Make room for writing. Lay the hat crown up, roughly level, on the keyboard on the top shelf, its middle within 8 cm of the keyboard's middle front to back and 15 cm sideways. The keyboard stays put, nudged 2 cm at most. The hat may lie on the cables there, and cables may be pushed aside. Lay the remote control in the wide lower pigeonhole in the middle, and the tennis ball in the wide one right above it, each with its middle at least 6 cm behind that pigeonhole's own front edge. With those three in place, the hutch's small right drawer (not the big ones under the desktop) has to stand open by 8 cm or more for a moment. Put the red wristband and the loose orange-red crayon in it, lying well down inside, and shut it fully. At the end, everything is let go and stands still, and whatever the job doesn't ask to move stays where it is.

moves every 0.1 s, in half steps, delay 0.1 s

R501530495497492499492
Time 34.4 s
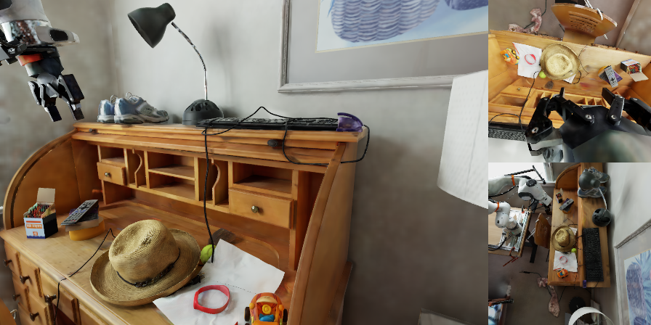C511 R388510406514597520409505541089e319445288

R502560492495482496492
R504586488492474495494
R506576490494476494500
R507578489494474494493
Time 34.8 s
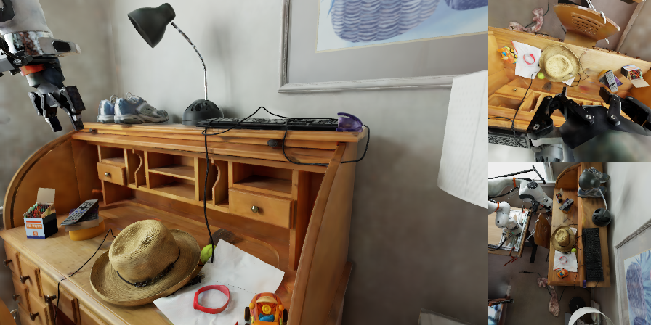C511 R388519404513597518406507534081e319445288

R507578489495472491493
R506588487495468491492
R506572490496474493500
R506576490494472494492
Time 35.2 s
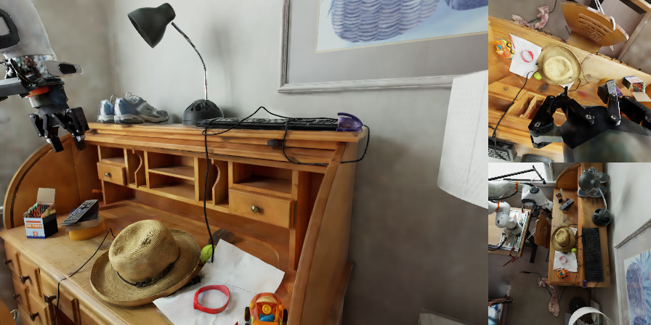C511 R388531402514598516403510522073e321445289

R506578490493470492492
R507588489493466492492
R507572491496474493500
R506574490496472493492
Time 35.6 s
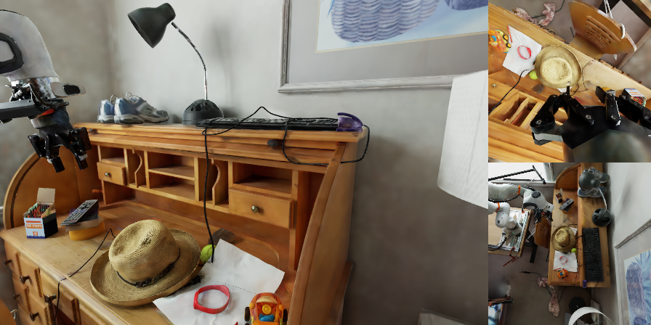C511 R389542401514598515401513510065e323444291

R506576490495470491492
R507586489493468492494
R505572492494474494500
R505576492494474494492
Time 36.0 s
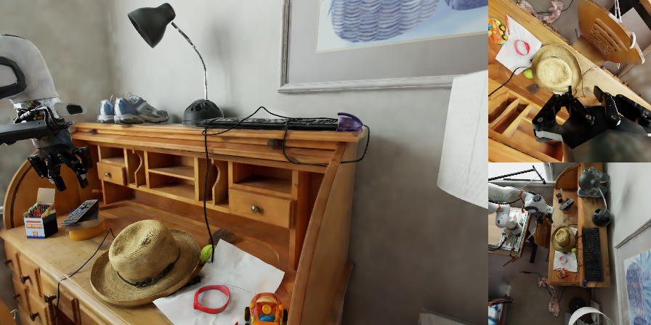C511 R389555399515598513401516496057e326443296

R507578491494470494492
R507588491493468492494
R507572491494474494500
R507576491494474494493
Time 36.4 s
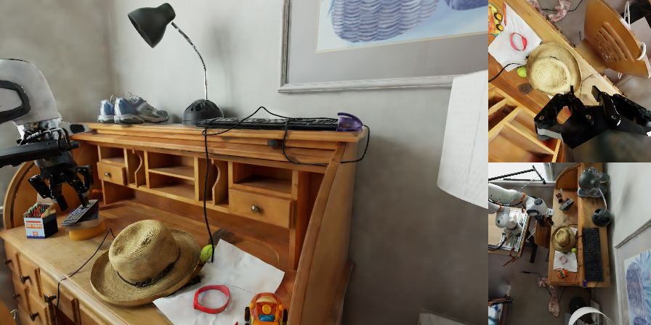C511 R390565397516598511403518485049e330443301

R509578492494470494493
R510588489494468494492
R511572491495474496500
R514578492495476496494
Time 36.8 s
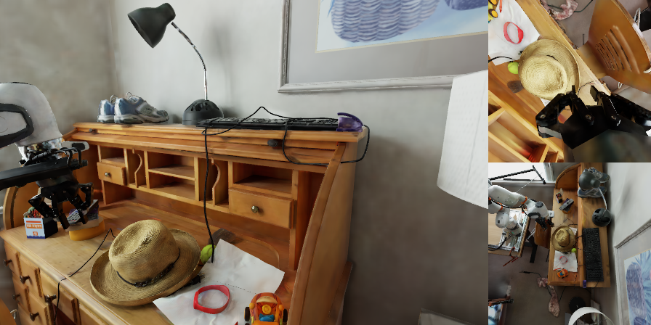C511 R389577396517598510406519472042e334442308

R518580494495478496494
R519586493496478493495
R518576494497482495500
R516570500499490498500
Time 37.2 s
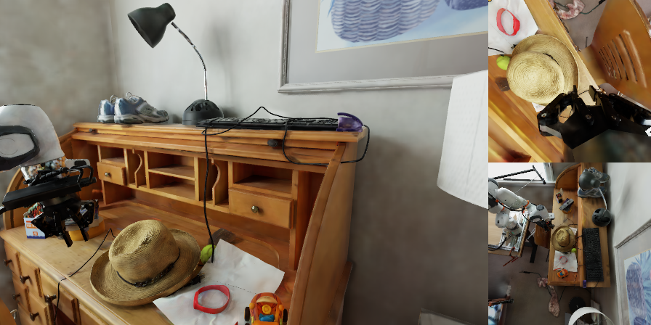C511 R391588394518598509410520460036e341444317

R513558506
R517550513
R518542515
R521534515
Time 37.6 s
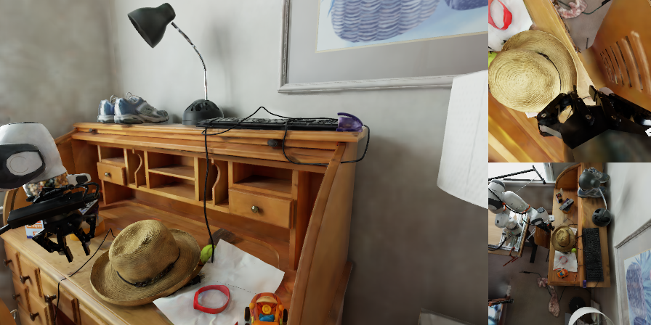C511 R391598393518598508412520457036e347446325

R520528514
R517524513
R517522513
R514520512
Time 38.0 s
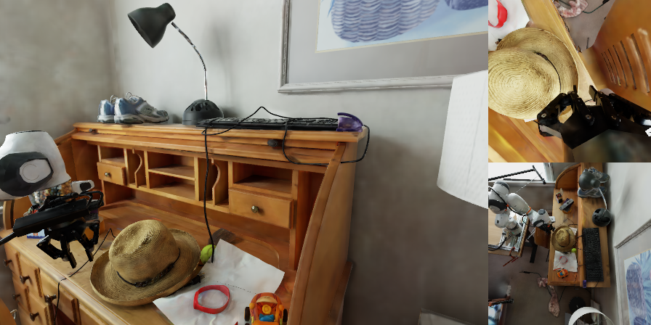C511 R392602394518598508412520457036e351448329

R513520513
R510514513
R508508514
R506504515
